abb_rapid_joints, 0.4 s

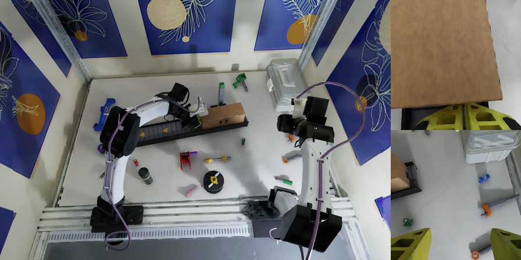R joints -18 54 55 -47 -9 -8, 269 -368 225, 67 -8 -74, -12 -99 0, 51. L joints -31 125 93 -32 31 44, 390 -29 64, 5 -63 -77, -99 -13 5, 0. Camera -196 -23 941, 53 1 -85, -3 -100 -3
T_ROB_R: MoveAbsJ [-18.1,54.5,54.6,-47.5,-8.6,-8.0], vmax, fine, tool0;
T_ROB_R: g_MoveTo 50.7;
T_ROB_L: MoveAbsJ [-30.6,125.5,92.5,-31.6,31.1,44.0], vmax, fine, tool0;
T_ROB_L: g_MoveTo 0.0;

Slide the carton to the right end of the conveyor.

T_ROB_R: g_MoveTo 50.1;
T_ROB_L: MoveAbsJ [-32.1,127.7,95.9,-29.1,27.8,41.4], vmax, fine, tool0;
